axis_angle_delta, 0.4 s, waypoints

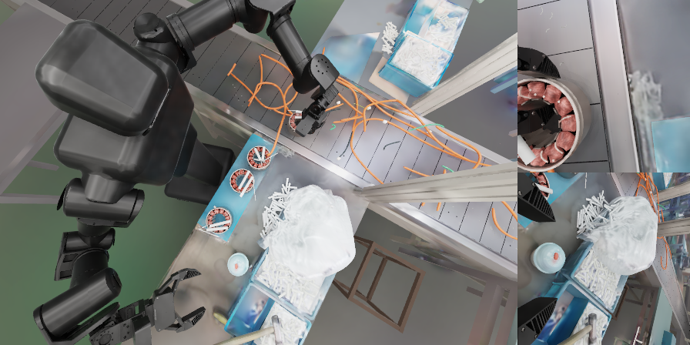R 267 -440 231, 77 31 -56, 38 -92 0, 94. L 521 243 40, 0 0 -100, -89 45 0, 31. Camera 371 -159 825, -4 18 -98, 98 21 0

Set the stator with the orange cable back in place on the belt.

left position: 0.0 0.0 -1.9; rotation: -0.62 0.78 -0.05 0.3; gripper: 0.0
